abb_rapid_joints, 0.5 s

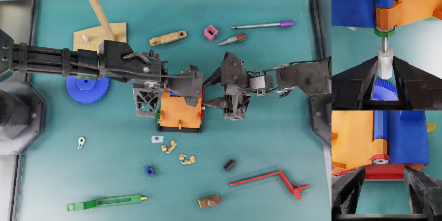R joints -11 5 55 -22 -18 15, 57 -81 55, 4 76 -65, 100 -5 0, 43. L joints 5 22 11 9 69 5, 61 81 69, 11 19 -98, -99 5 -10, 13. Camera -156 -7 792, 22 4 -97, 0 -100 -5
T_ROB_R: MoveAbsJ [-10.5,5.1,55.3,-21.9,-18.2,15.0], vmax, fine, tool0;
T_ROB_R: g_MoveTo 43.4;
T_ROB_L: MoveAbsJ [4.7,21.7,10.5,9.3,69.3,4.5], vmax, fine, tool0;
T_ROB_L: g_MoveTo 13.1;

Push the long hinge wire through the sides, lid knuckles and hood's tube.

T_ROB_R: g_MoveTo 44.0;
T_ROB_L: MoveAbsJ [4.3,24.6,6.1,9.3,72.1,5.1], vmax, fine, tool0;
T_ROB_L: g_MoveTo 0.0;
